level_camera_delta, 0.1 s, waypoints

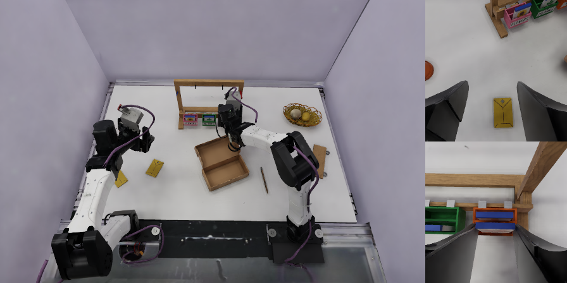R 77 877 628, 0 49 87, 100 1 -1, 43. L -253 774 472, 38 43 82, 91 -1 -42, 66. Camera 974, 1 87 50, 100 -1 0

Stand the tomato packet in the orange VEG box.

R500499500499500500513 L505503502500499500501
